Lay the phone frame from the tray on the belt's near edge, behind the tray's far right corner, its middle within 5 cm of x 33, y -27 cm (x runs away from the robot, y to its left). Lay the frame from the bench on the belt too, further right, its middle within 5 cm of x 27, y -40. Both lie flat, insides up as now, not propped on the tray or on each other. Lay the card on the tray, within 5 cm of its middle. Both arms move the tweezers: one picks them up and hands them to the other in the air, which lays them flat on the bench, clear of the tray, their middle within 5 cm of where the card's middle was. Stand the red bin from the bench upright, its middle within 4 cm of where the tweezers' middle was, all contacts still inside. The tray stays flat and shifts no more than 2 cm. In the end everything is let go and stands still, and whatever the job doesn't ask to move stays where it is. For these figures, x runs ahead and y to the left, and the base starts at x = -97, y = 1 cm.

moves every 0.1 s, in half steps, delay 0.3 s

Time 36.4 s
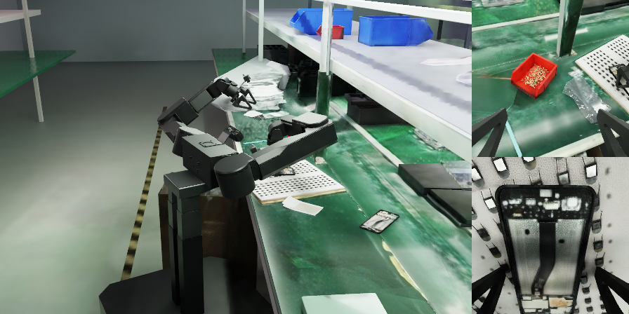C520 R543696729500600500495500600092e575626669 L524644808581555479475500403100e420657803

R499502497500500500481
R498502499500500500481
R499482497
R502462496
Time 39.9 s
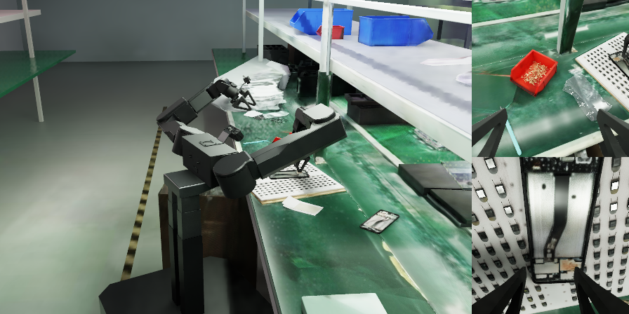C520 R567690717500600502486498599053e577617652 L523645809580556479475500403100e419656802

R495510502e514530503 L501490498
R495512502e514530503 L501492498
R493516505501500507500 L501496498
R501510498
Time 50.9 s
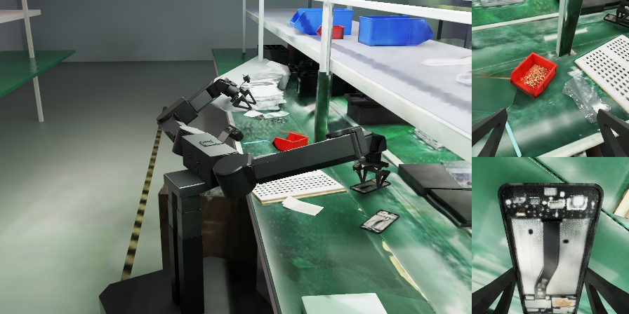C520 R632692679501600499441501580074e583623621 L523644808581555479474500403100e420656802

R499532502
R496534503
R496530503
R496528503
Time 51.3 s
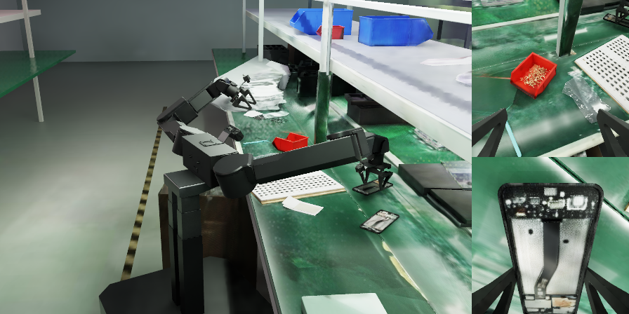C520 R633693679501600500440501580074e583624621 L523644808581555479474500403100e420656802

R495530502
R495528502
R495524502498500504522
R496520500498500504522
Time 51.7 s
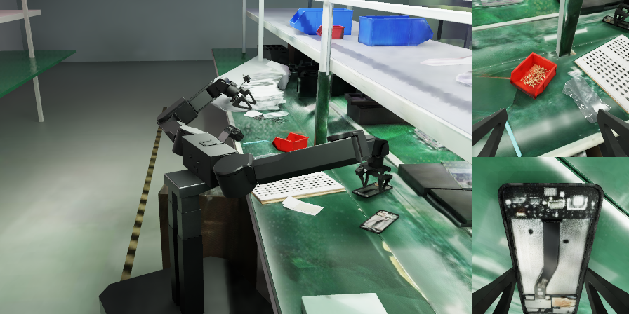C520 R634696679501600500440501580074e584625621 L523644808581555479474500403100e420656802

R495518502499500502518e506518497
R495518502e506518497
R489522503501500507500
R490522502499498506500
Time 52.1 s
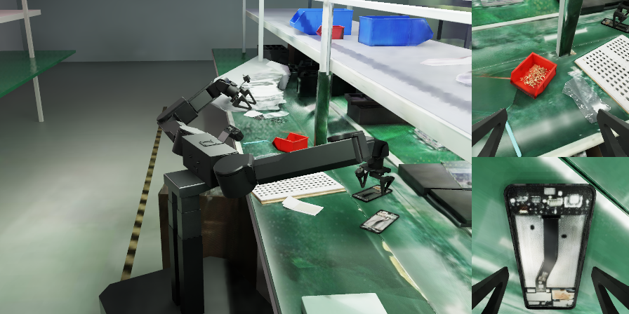C520 R634696679502600499440502580093e584626621 L523644808581555479474500403100e420656802

R492516503
R496506503
R498500504
R496500503
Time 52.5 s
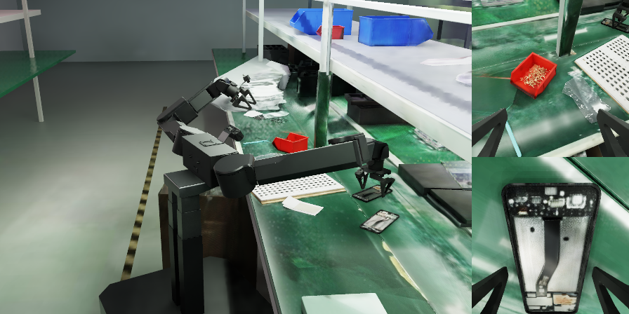C520 R634698678501600499440501580094e585628621 L523644808581555479474500403100e420656802

hold
hold
hold
hold
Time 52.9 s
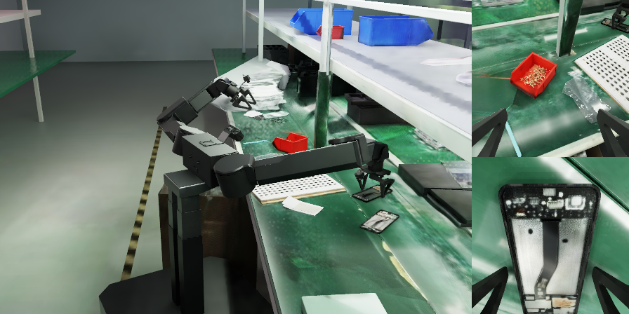C520 R633699679500600500440500580094e585628621 L523644808581555479474500403100e420656802

hold
R500488500
R500476500
R504458497
R505444496
R503442472503498495500
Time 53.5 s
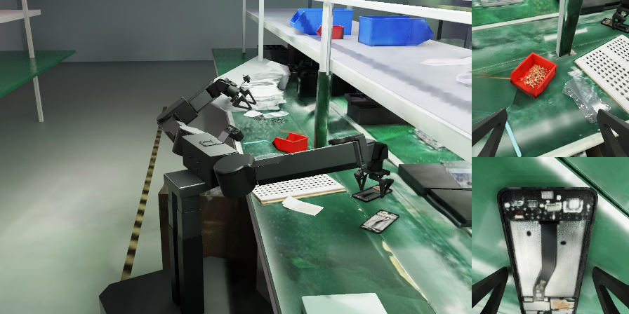C520 R632699678499600499439500580094e585628621 L523644808581555479474500403100e419656802

R502452449505496496500
R497472424502496496500
R493482422502496496500
R490484425501494498500
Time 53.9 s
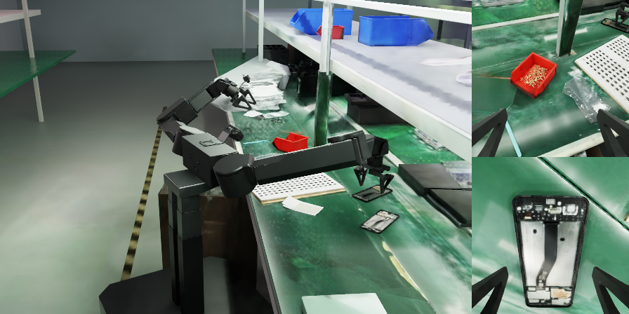C520 R632693676498600499438500578094e584626618 L523644808581555479475500403100e419656802

R490482425501494498500
R492478426502496496500
R493472424502496496500
R492470426500494496505
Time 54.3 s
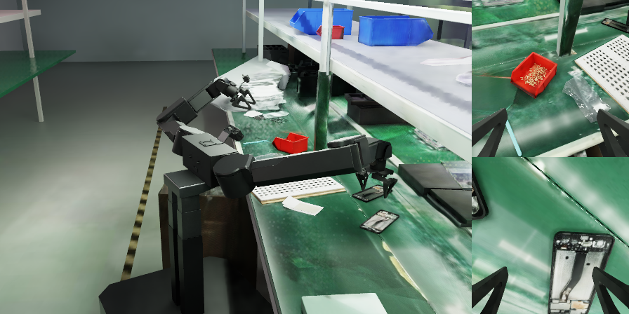C520 R630692662498600499434499576094e581625604 L523644809581555479475500403100e419656802

R493470427500494496505
R491474427502494496500
R492478426502496496500
R491482427501498498500
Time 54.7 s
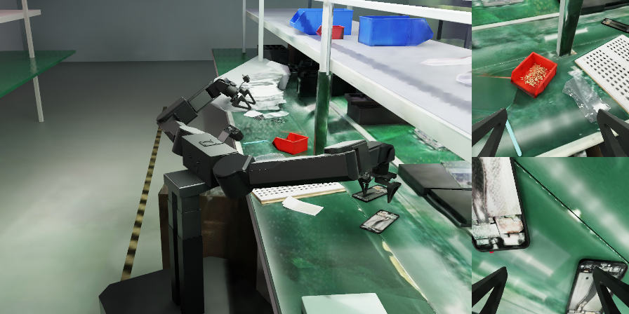C520 R628690647499600499431500572096e575626591 L523644809581555479475500403100e419656802

R494484438501498498500
R497486453502496496500
R497488462e479510466
R497488467e481506472
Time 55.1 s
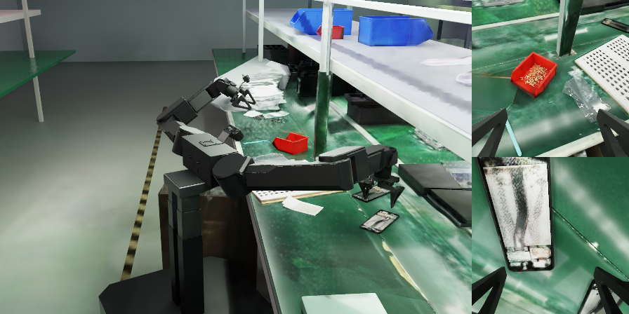C520 R625688633498600499428500570098e570628580 L523644809581555479475500403100e419656802

R498488474504498497500
R500484479
R501484480
R500488479
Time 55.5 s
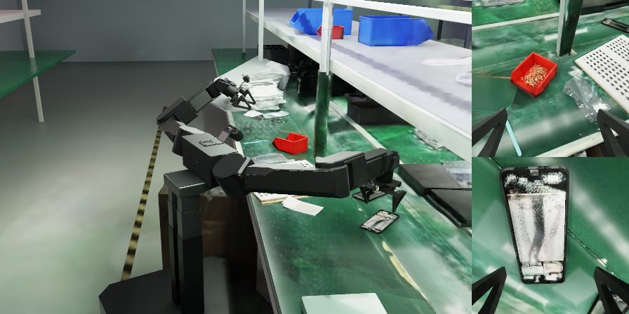C520 R624688626498600499427500568098e566630574 L523644809581555479475500403100e419656802

R501490485
R501488485
R501488485501498498500
R501486485
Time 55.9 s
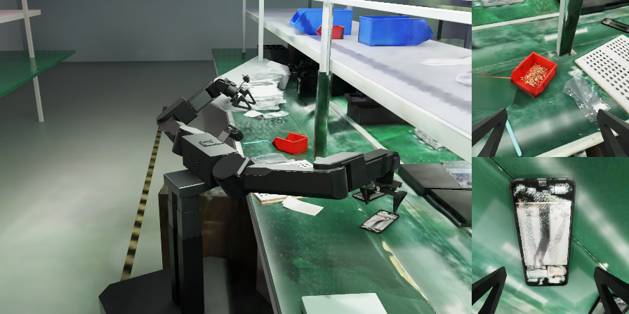C520 R624688623499600499426500567098e565630572 L523644809581555479475500403100e419656802

R504488488
R504488493
R505488496
R505488496
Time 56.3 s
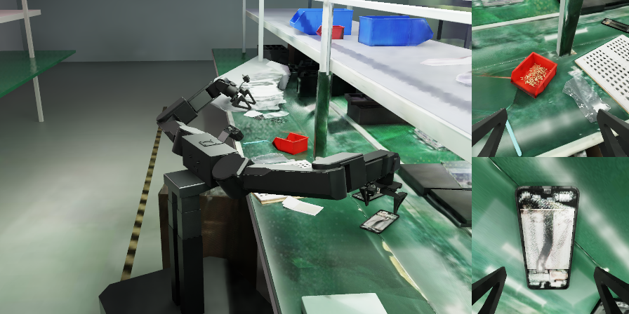C520 R623688621499600499425500566098e564630572 L523644809581555479475500403100e419656802

R505488496
R503490495
R502494496
R501496498
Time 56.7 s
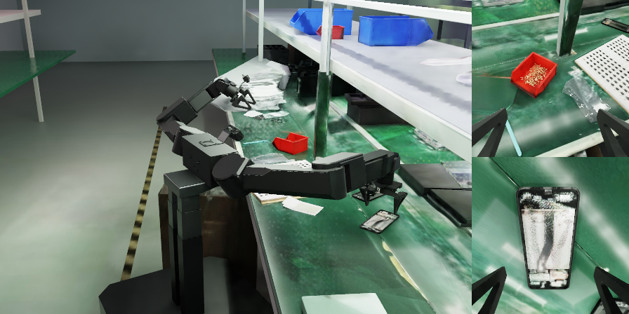C520 R623688621499600499425500566098e564630571 L523644809581555479475500403100e419656802

hold
hold
hold
hold
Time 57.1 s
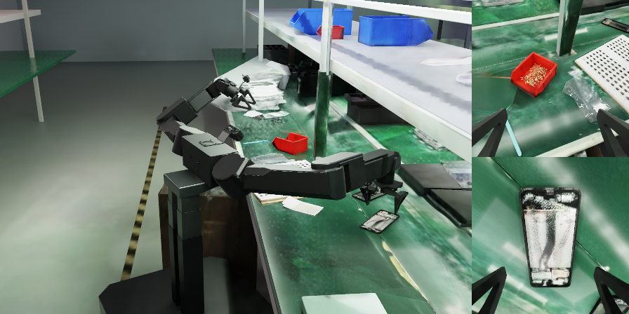C520 R624687621500600499425500567098e563630571 L523644809581555479475500403100e419656802

hold
R502516501
R502534501
R499548497
R494558495e510536494
R492556494495498504500e509538491
R490546502
R495528504
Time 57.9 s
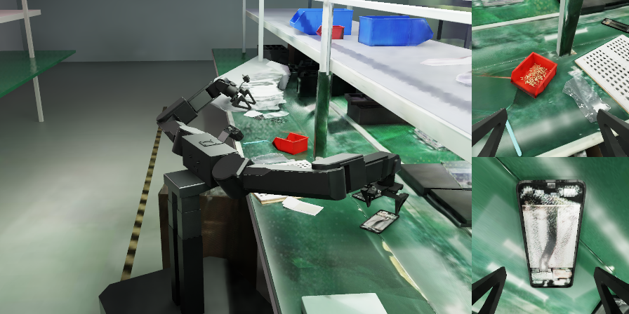C520 R625692620501600500426501567098e564631571 L523644809581555479475500403100e419656802

R495524504
R494522503
R493520501
R493516501497498501460
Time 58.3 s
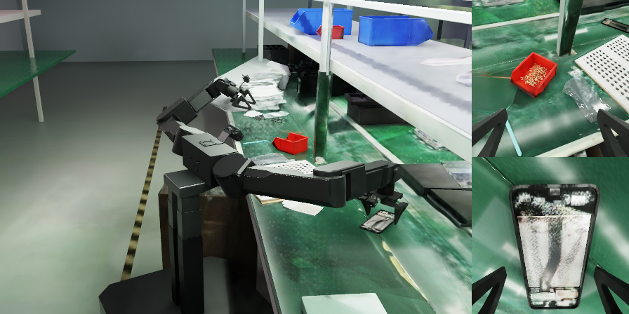C520 R625697620500600500426500567098e565635570 L523644809581555479475500403100e419656802

R493516501497498501460
R493514501498498504470
R494514499498498504481
R494514499496500503481
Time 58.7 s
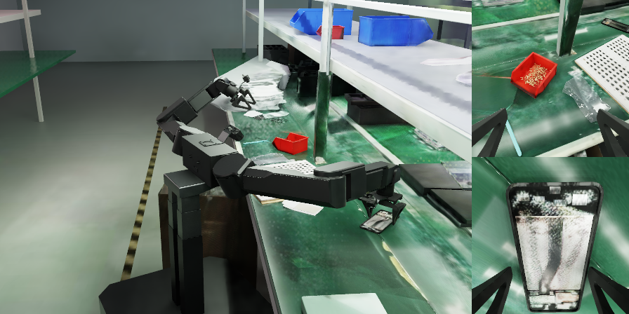C520 R625698620501600500426500567079e565635570 L523644809581555479475500403100e419656802

R494514499496500503481
R495490502e499508497
R496468503e497500496
R506450523
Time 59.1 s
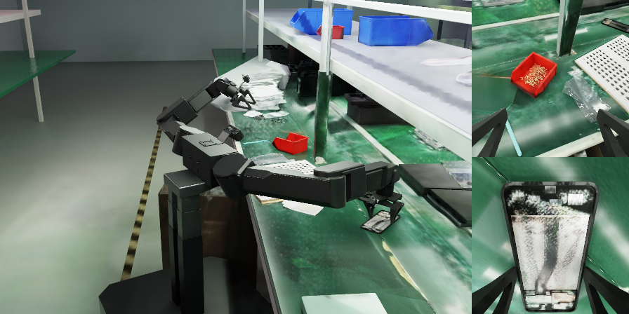C520 R625698621501600500426500567074e565635570 L523644809581555479475500403100e419656802

R519432546
R522438545504498493490
R518456525502498492490
R508482502
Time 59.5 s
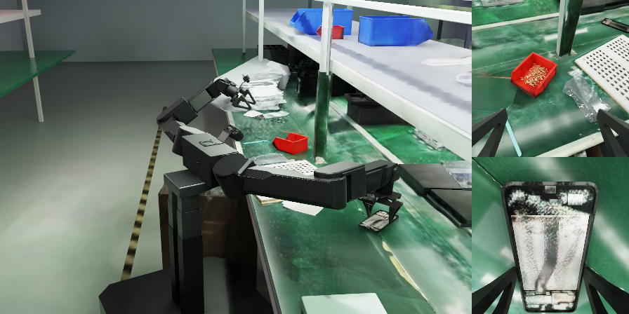C520 R623696621496600498426499567074e565636571 L523644808581555479475500403100e419656802

R505486498
R504486500
R504486500
R504486500
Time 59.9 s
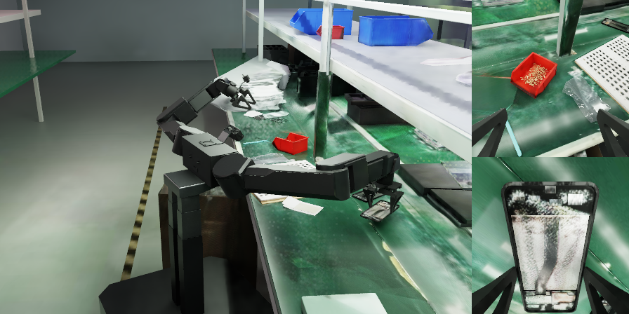C520 R625690626499600498425500566074e567632574 L523644808581555479475500403100e419656802

R504488502
R502492501
R502496501
hold
hold
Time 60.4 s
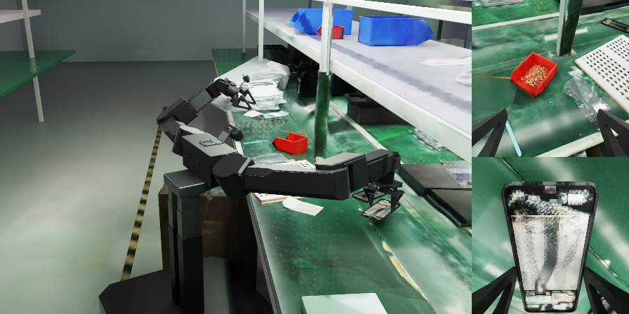C520 R626689626499600499425500566074e567631574 L523644808581555479475500403100e419656802

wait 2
R502498505500504500490
R502498510500508500490
R506498523500518500490
R509498539498526499490
R508500549498528499490
R505504550497528501490
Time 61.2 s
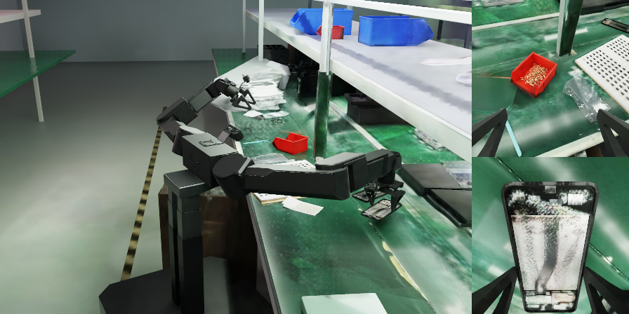C520 R627689626499600500433499574074e568631576 L523644808581555479475500403100e419656802

R505516547496528503490
R506526548496530503490
R503540542495526504490
R502542535498520504490
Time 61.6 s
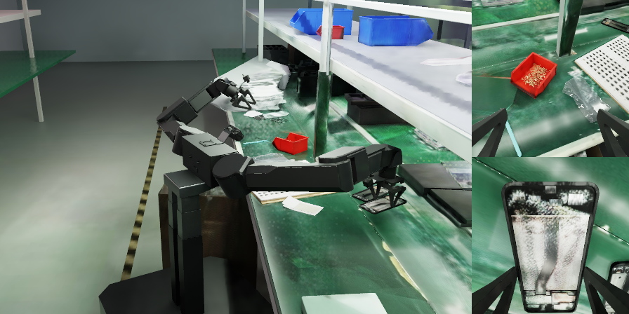C520 R630686635502600501453500588074e571628582 L523644808581555479475500403100e419656802

R500534522498512504490
R500524513498506504490
R501518512
R500524509
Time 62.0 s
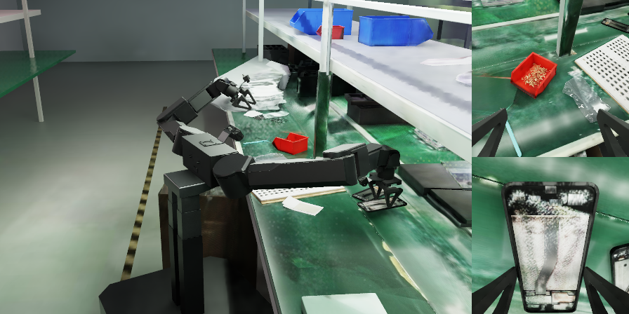C520 R631691640501600500468500595074e575627588 L523644808581555479475500403100e419656802

R496528507
R495532504
R495528504
R494528503
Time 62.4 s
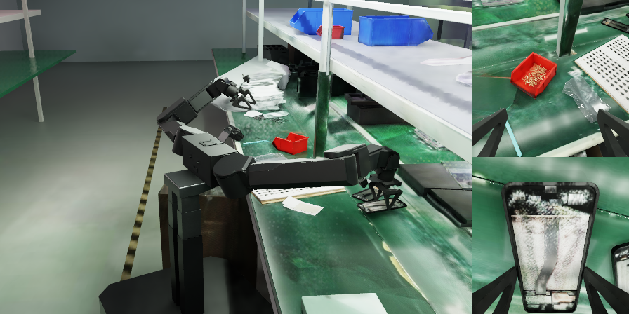C520 R631693641501600500470500595074e576628590 L523644808581555479475500403100e419656802

R495526506
R493524505
R494522503498500504522
R494518503498500504522
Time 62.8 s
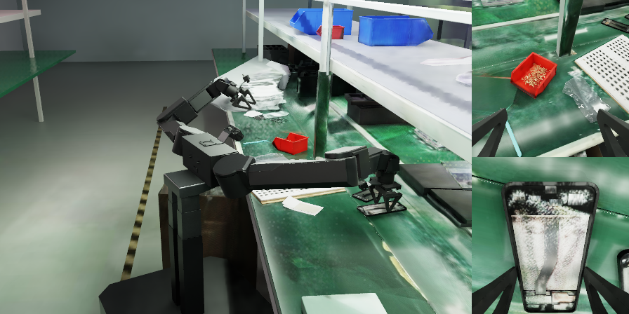C520 R632696641501600500470500595074e576629590 L523644808581555479475500403100e419656802

R493516505499498502518
R493516505
R492516503
R492518503
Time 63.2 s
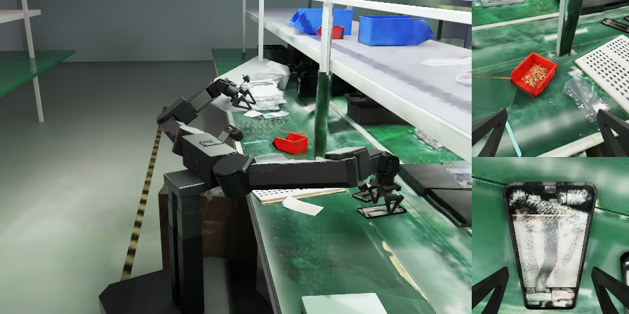C520 R632697641501600500471500596094e577630590 L523644808581555479475500403100e419656802

R494514503
R496506503
hold
hold
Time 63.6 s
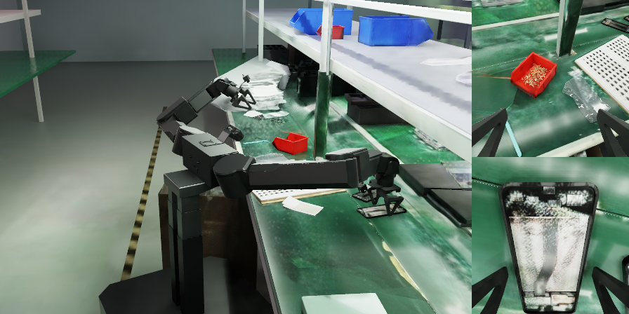C520 R631699642500600500471500596094e577630590 L523644808581555479475500403100e419656802

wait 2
R500490500 L499502502501502503500
R500478500 L499508502503504506500
R497462501 L502518501505510516493
R498448504501502498500 L502526501508514524493
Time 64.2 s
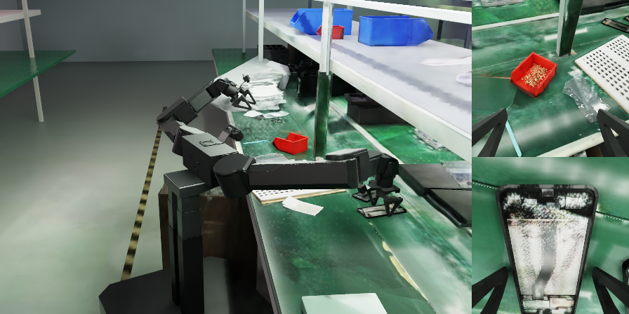C520 R631699642500600500470500596094e577630590 L523644808580555479474500403100e420657803

R483444507500510496500 L506528501507516526490
R463456510500514496500 L504532502507516526494
R438474515501514498500 L504530500508516527490e518436500
R429484515503518499500 L499532506511516531493
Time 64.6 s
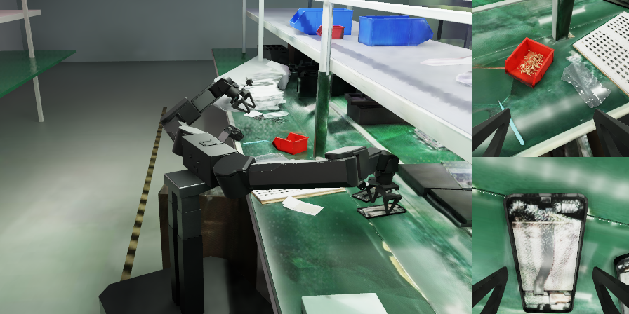C520 R629695642498600499473500596094e576629590 L522650808569568477467501406091e424656804

R429486510504518497500 L493536510515516532490
R429486510504516497500 L493546514515514535494
R429484510503516499500e484484487 L495546509517516536490
R428484512501518498500e487484491 L499542506518518534494
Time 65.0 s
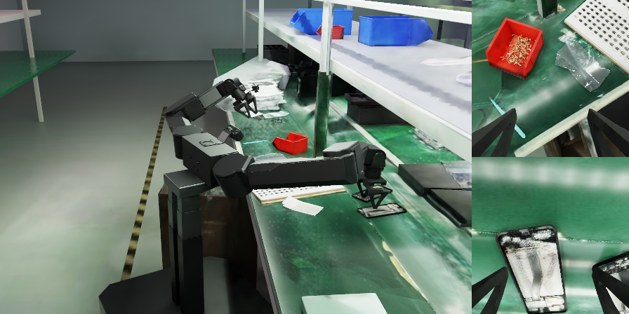C520 R618692644499600498488502599094e574626588 L523656807553581474455501411077e429647805

R435474509500518496500 L499538506517516532490
R432472514504516497500 L499538506518514530494
R434470515502516496500 L497536505520514526490
R434474515502514501500 L497534505523516525494
